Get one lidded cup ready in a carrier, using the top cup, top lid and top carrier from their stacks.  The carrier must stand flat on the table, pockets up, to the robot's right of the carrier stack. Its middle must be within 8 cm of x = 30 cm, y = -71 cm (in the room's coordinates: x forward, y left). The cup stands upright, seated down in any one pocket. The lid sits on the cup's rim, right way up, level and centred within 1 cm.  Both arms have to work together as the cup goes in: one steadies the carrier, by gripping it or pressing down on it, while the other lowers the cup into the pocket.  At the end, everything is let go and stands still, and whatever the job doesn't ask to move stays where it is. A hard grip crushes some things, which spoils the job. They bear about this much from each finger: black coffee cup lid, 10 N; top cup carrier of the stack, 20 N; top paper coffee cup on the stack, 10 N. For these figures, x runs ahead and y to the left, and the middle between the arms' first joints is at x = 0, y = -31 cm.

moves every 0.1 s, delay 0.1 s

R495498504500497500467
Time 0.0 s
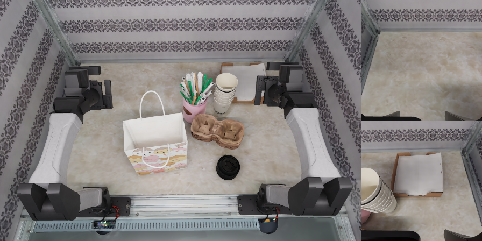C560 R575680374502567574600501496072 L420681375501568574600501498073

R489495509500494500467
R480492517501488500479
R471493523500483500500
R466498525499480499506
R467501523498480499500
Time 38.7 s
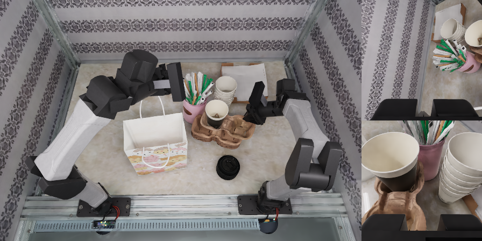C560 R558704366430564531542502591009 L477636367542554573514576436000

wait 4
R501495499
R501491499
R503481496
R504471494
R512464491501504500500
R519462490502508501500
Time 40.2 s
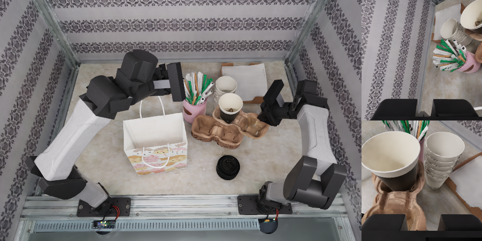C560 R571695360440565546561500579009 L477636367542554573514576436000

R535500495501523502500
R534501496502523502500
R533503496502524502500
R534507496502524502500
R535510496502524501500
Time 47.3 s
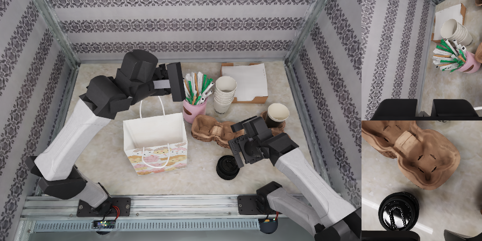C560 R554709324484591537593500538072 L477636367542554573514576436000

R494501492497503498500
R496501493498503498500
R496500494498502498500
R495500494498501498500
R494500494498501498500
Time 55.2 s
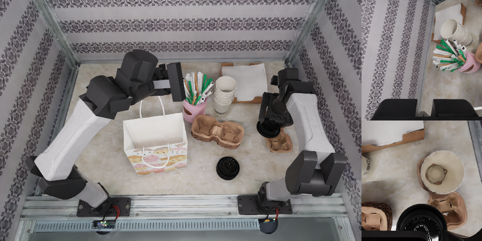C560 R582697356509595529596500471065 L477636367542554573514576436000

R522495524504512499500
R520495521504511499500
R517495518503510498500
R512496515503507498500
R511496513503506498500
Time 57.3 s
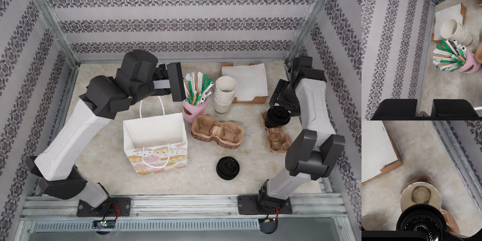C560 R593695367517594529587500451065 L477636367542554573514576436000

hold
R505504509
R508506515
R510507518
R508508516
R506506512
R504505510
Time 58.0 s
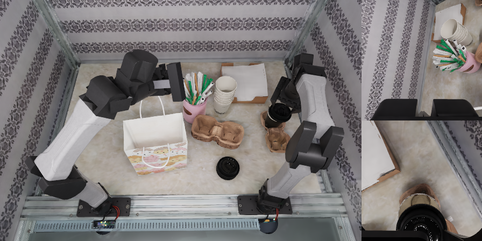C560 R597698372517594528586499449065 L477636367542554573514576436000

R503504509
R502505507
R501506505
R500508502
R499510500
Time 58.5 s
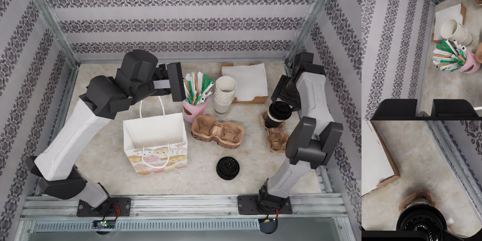C560 R598699376518594529586500449065 L477636367542554573514576436000

R498510499
R498510496498498501500
R497509495497498502500
R497509494497498502500
R497509494497498502500
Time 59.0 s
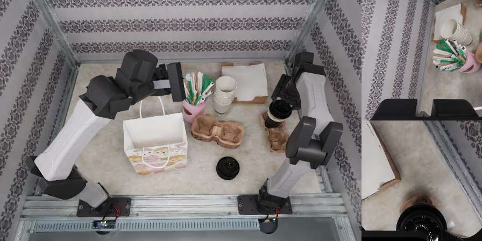C560 R599700377518593531586500449065 L477636367542554573514576436000

R496509494497497502500
R496508494497497501500
R497505496498498501500
R498502498
hold
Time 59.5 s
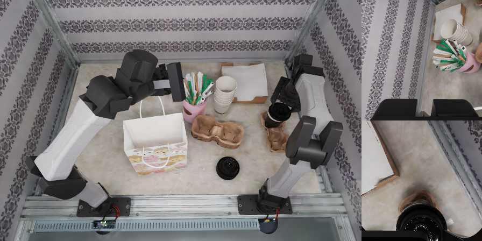C560 R599702375517594529587500450065 L477636367542554573514576436000

hold
R500500500500500500514
R500500500500500500509
R500500500500500500507
hold
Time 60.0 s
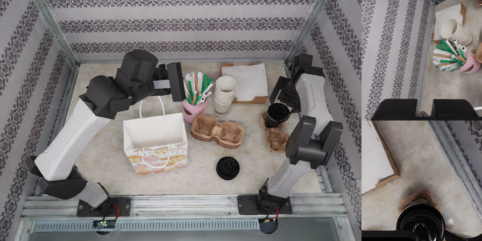C560 R598702375517594529587500451074 L477636367542554573514576436000

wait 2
R500493500
R500485500
R498477496
R496471493
R490466482
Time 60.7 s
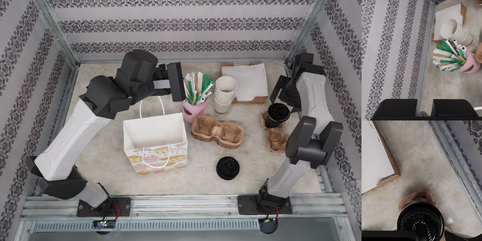C560 R598700375517594529587500451074 L477636367542554573514576436000

R484461472
R483459471
R483460475
R489471484
R494481491
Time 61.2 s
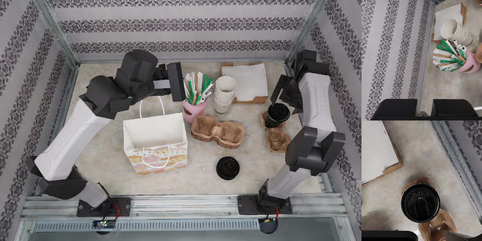C560 R594690368516595528588500452074 L477636367542554573514576436000

R496487495
R497487498
R498487499503502499500
R498487500503502499500
R498488500503501499500
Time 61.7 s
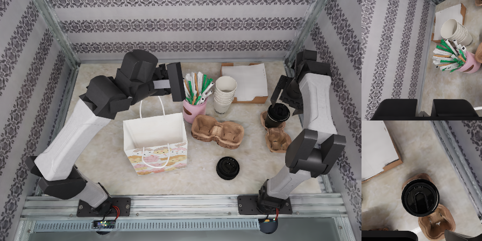C560 R593689366515595527587500451074 L477636367542554573514576436000

R499491499
R500494498
R501498499
hold
hold
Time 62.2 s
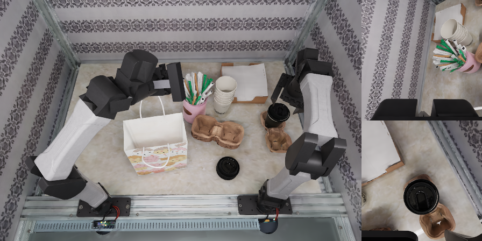C560 R593686366516594529587500450074 L477636367542554573514576436000

hold
hold
hold
hold
hold
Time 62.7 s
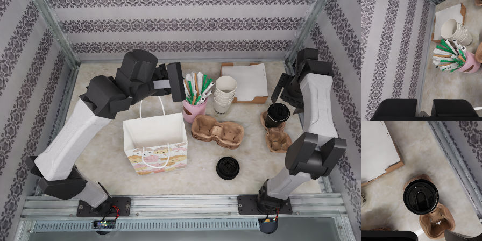C560 R593686366516594529587500450074 L477636367542554573514576436000

hold
hold
hold
hold
hold
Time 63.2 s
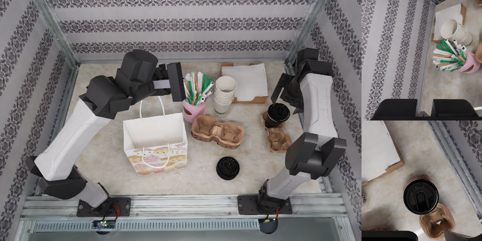C560 R593686366516594529587500450074 L477636367542554573514576436000

hold
hold
hold
hold
hold
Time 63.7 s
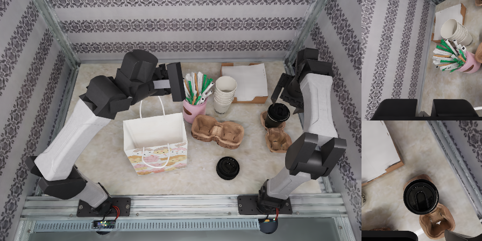C560 R593686366516594529587500450074 L477636367542554573514576436000

done
